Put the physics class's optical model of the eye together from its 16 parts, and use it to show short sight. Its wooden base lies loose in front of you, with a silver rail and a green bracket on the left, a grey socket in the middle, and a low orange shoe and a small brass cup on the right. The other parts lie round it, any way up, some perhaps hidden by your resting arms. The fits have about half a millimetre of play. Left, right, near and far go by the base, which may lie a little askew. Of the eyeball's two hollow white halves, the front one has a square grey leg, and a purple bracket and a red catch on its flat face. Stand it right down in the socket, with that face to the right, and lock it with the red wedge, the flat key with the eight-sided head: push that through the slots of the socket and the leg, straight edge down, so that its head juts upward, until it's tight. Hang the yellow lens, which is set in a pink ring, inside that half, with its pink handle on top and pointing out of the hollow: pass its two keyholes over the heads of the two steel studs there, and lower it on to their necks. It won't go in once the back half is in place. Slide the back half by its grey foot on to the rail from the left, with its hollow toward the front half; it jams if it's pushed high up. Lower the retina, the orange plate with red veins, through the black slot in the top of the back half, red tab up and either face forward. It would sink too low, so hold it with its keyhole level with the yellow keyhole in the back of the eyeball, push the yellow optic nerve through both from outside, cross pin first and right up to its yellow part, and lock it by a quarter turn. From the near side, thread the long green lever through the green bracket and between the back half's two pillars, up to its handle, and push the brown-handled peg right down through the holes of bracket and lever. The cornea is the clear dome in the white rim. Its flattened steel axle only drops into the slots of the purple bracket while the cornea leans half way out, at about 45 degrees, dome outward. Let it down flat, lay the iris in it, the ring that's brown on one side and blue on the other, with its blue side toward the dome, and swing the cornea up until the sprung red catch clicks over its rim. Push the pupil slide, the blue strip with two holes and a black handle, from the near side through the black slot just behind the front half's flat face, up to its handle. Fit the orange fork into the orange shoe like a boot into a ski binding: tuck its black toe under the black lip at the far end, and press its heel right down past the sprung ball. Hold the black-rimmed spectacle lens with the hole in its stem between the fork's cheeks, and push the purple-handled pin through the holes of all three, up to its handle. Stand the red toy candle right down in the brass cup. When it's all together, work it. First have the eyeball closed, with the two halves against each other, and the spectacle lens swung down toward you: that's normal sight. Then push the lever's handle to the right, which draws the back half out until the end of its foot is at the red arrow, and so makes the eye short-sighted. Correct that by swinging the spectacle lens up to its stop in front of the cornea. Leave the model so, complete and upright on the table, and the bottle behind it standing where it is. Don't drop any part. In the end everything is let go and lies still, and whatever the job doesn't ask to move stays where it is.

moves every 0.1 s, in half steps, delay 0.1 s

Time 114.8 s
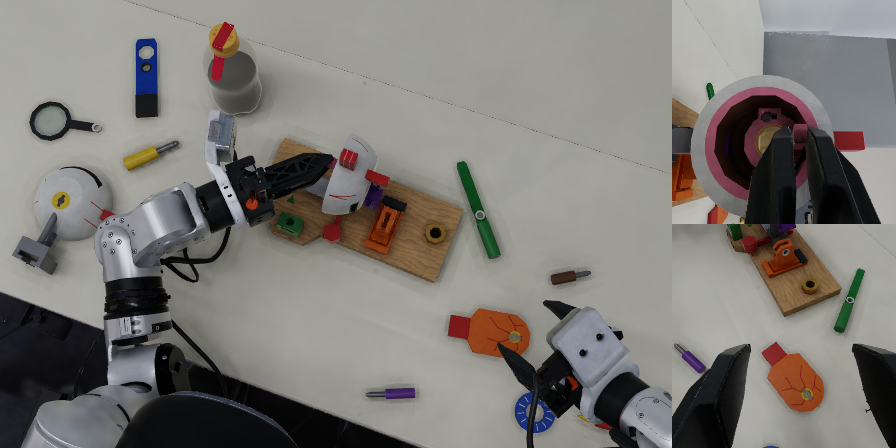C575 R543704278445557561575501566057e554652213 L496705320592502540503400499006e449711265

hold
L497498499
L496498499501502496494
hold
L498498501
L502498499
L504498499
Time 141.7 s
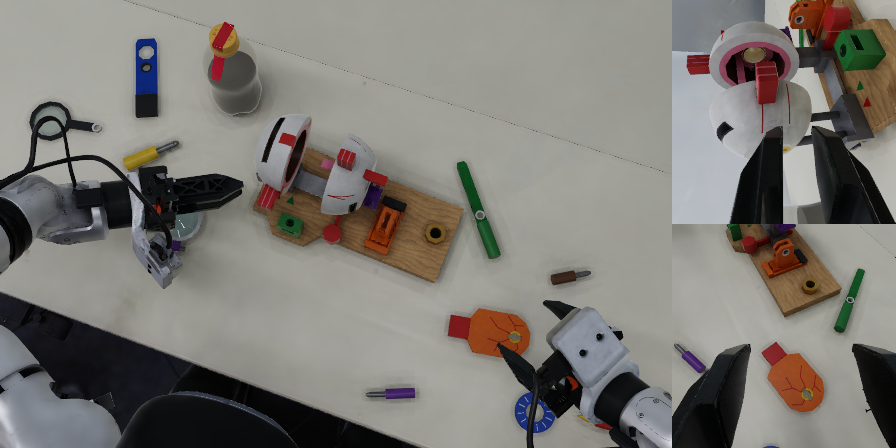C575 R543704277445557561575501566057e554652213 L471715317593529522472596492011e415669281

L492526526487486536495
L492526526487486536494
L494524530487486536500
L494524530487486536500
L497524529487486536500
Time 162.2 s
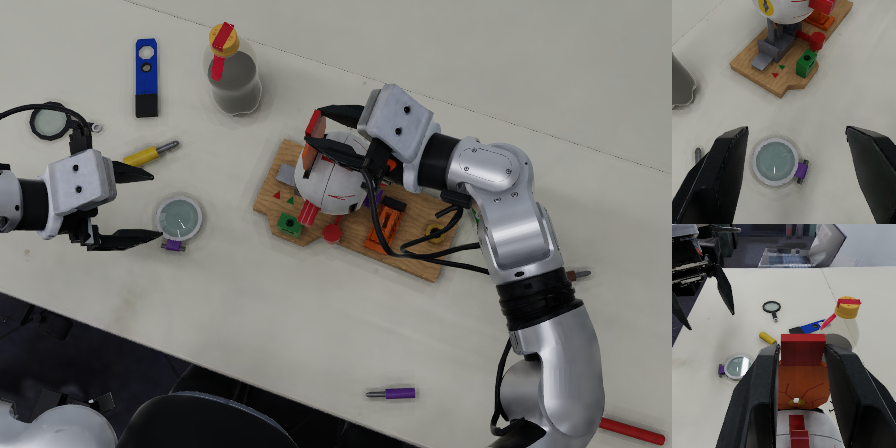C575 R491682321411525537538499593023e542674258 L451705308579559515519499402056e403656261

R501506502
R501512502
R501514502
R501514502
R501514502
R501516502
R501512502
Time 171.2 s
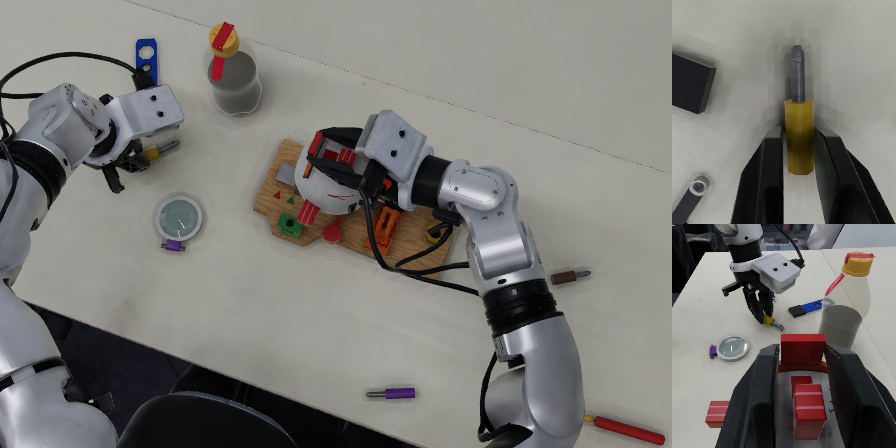C575 R491697321411526538540500592023e540681257 L440735331523597509542498409015e424667288

hold
hold
hold
hold
L499486498
L500472500
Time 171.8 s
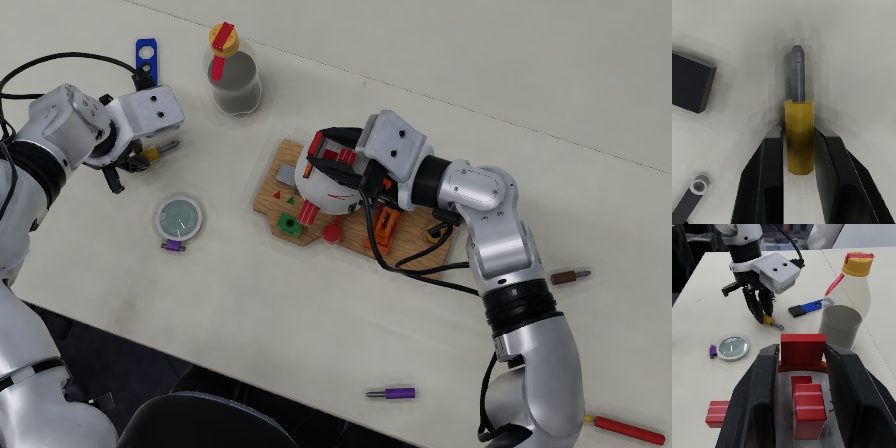C575 R491697321411526538540500592023e540681257 L440735330522597509542499409015e423665287

L506450492500506500490
L509436482500512500490
L519428457500526500490
L531430438500538500490
L541442435498544501490
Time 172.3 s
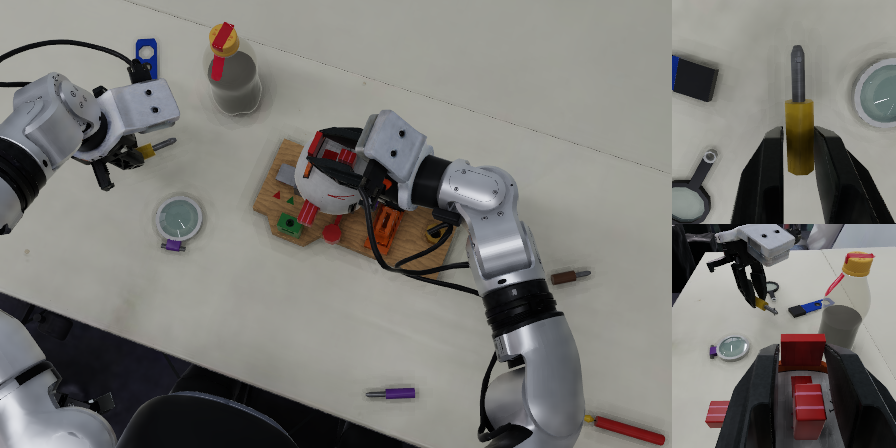C575 R491697321411526538540500592023e540681257 L443719323525597506529498404015e420658284

L549454440499548503490
L555474464499548503490
L558486479501548502490
L562496495502546499490
L568494500503548497490
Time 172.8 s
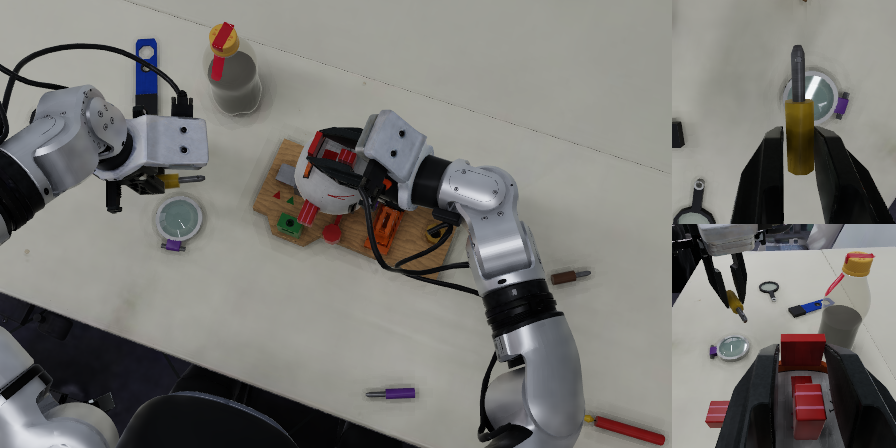C575 R491697321411526538540500592023e540681257 L453715316523597496499496400015e420654283

L573492521505546496490
L573492534503544497490
L554492534503530497490
L544490533505522496490
L537490532505518496490
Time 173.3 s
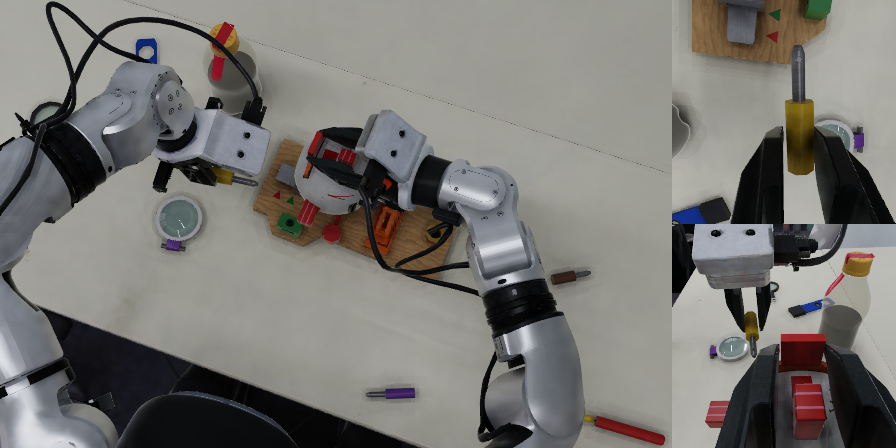C575 R491697321411526538540500592023e540681257 L465715320522597489472496404015e431656289

L540492530503520497490
L533492529503516497490
L528492524505512496490
L521492518505508496490
L520492514503508497490
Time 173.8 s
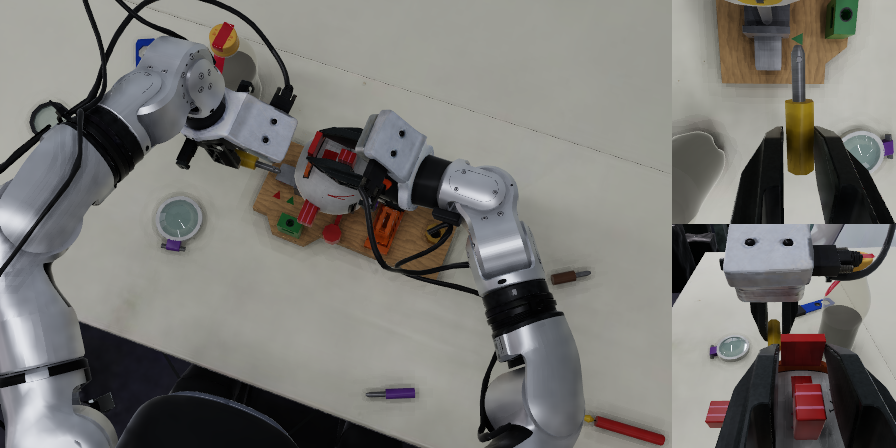C575 R491697321411526538540500592023e540681257 L471716325521597487461496408014e439659292

L520492510503508497490
L522492509503506497490
L520492510503506497490
L520494508501506497490
L513494506
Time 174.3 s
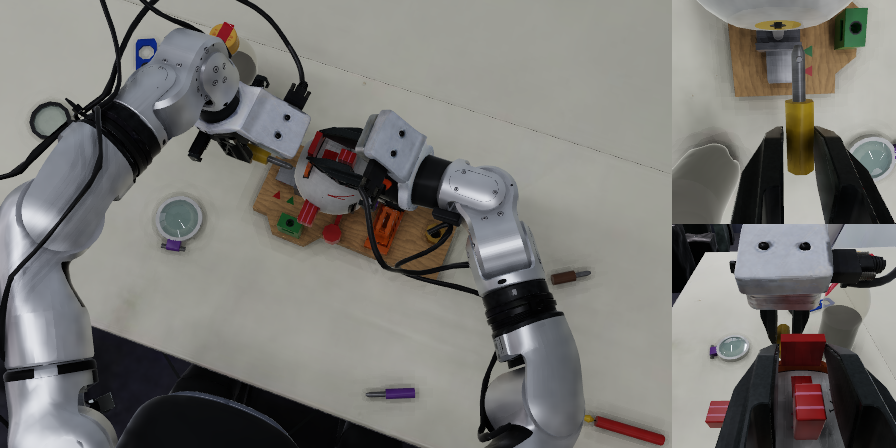C575 R491697321411526538540500592023e540681257 L475715326521597486458496409014e442660292

L508494506
L506494504
L506494504
L507494502
L507494502
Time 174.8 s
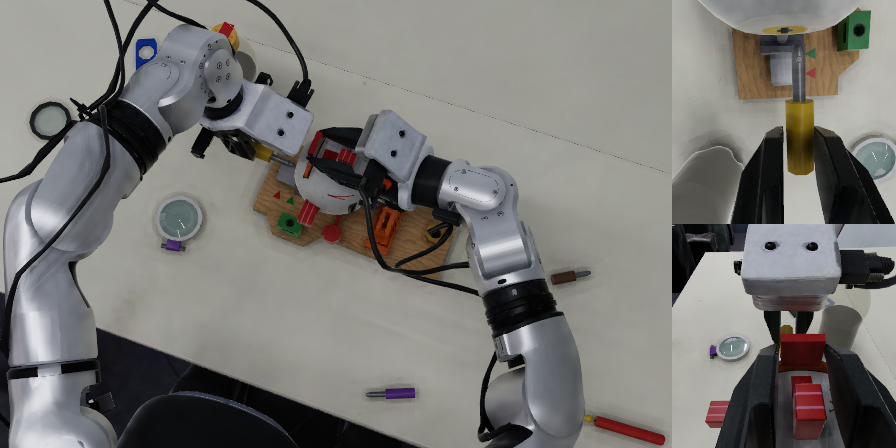C575 R491697321411526538540500592023e540681257 L475715326521597486457496410014e443661293

L505496502
L504496501
L503496501
hold
hold
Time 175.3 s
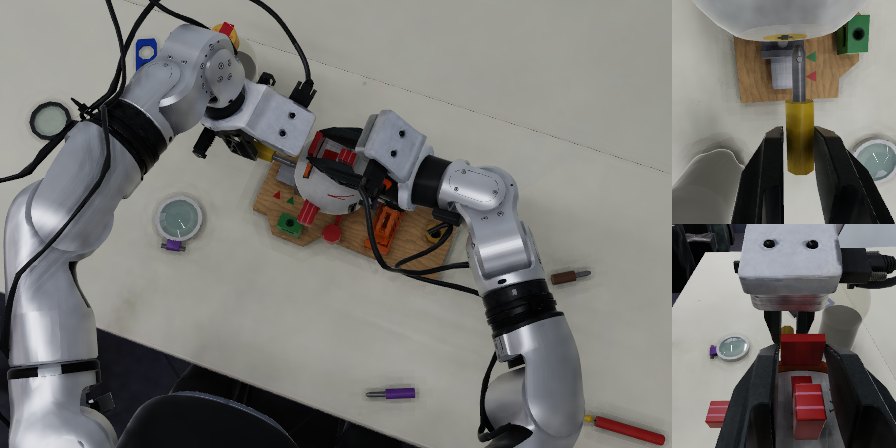C575 R491697321411526538539500592023e540681257 L476715326521597486456497410014e443660293

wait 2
L501498502
L502494506501498502490
L503492508
L505492507501496502490
L501496504
hold
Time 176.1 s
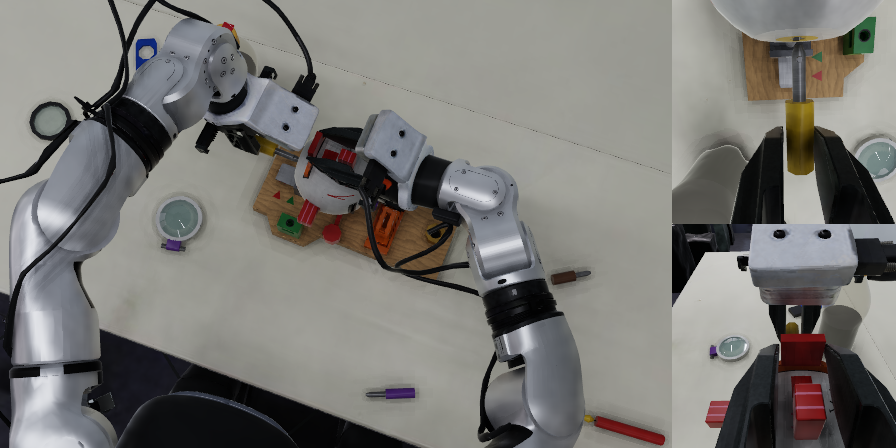C575 R491697321411526538539500592023e540681257 L476713328521597488458497409014e444660293

hold
hold
L501500497498502501490
L503500497496504501490
hold
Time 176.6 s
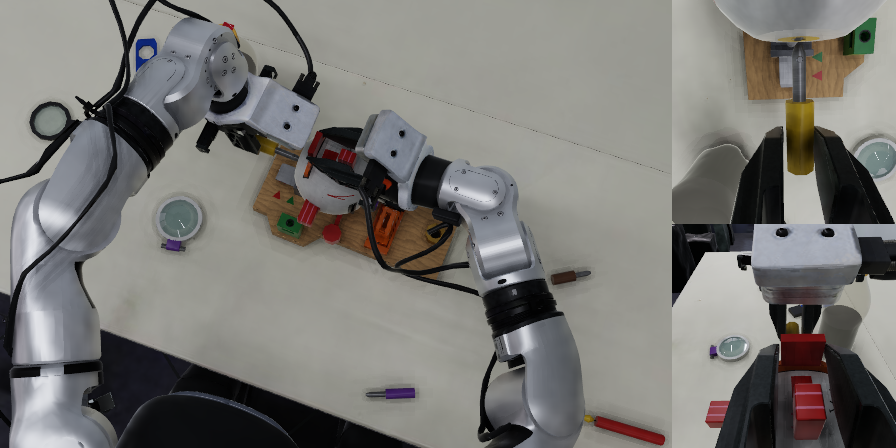C575 R491697321411526538539500592023e540681257 L477713327521597487458496410014e445660293

L502500499
L503504497
L507504495
L510504492
L514504491
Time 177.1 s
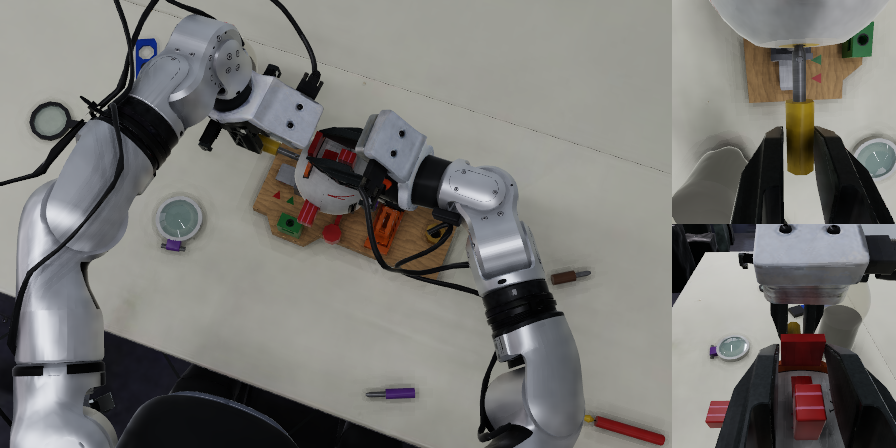C575 R491697321411526538539500592023e540681257 L477713327520597486458496409014e446660293

L514502491
L516498492
L520498491
L520498491
L520498491
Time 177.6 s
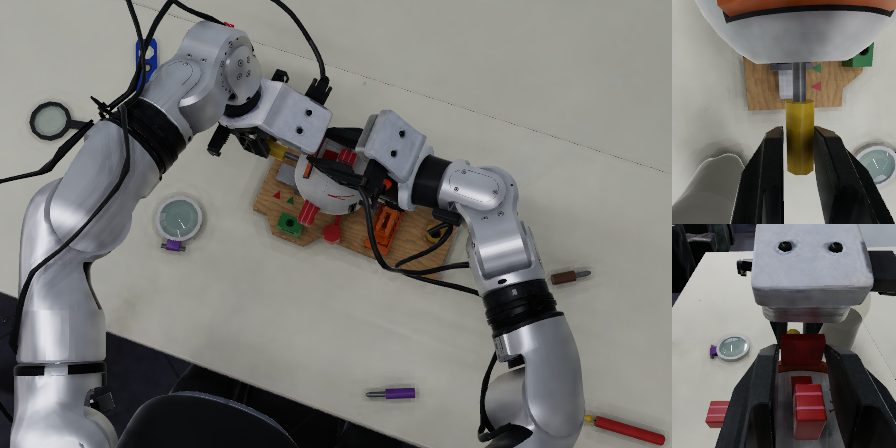C575 R491697321411526538539500592023e540681257 L480714326519597487458496410014e447660293

L520498491
L518496491
L520498491
L520498491
L518498491
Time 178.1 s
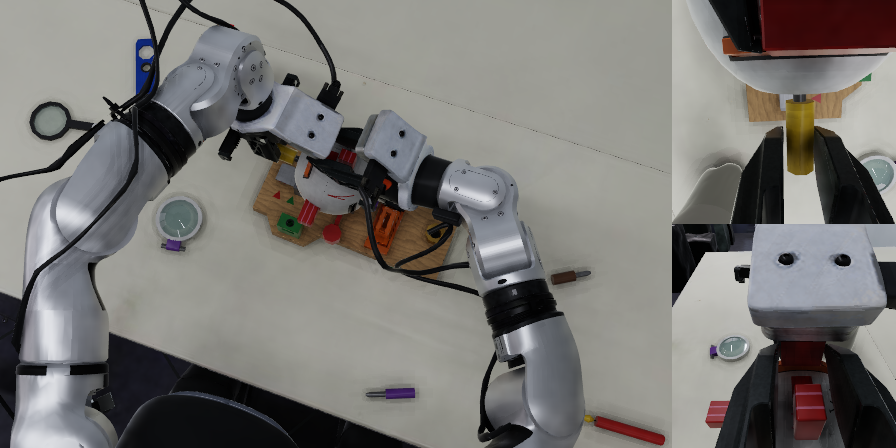C575 R491697321411526538539500592023e540681257 L482714325519597487458496410014e448660293

L511496494
L507496495
L505498496
L505496496
L505496496
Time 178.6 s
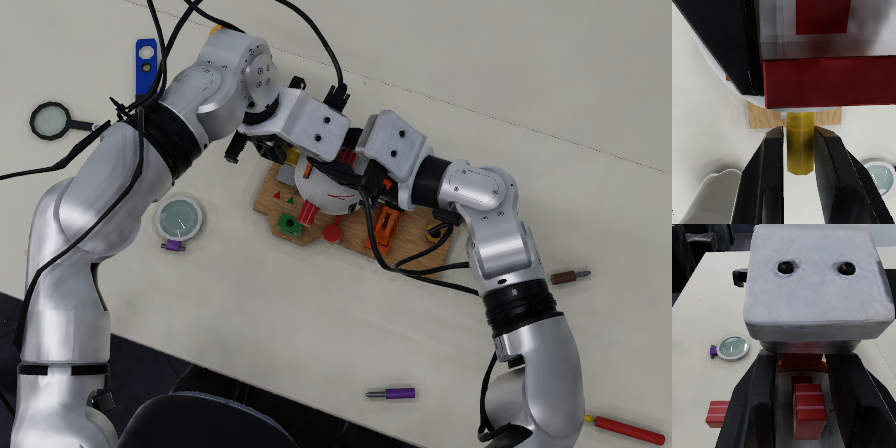C575 R491697321411526538539500592023e540681257 L483714325519597487458496409014e449660293

L505498496
L506498498
L504498499
L500500500500500500490
hold
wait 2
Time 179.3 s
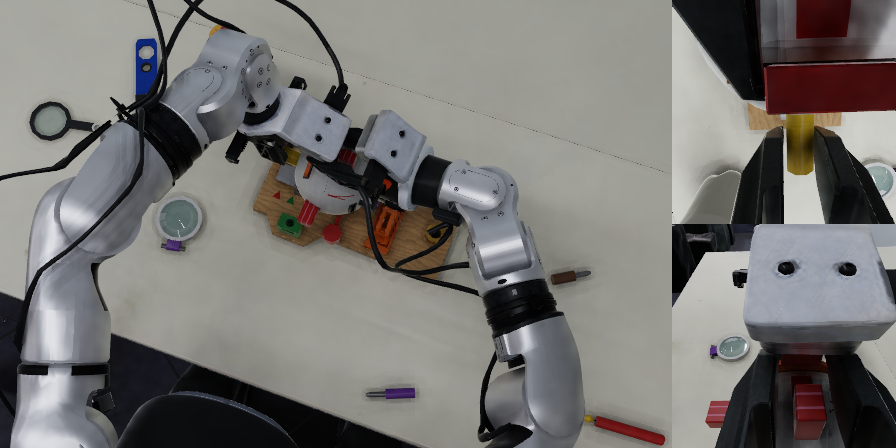C575 R491697321411526538539500592023e540681257 L483714324520597486458496409014e448659292

hold
L498500501511500496490
L501500502523500492490
L501500502534500488490
L501500502538500487490
L501500502542502485490
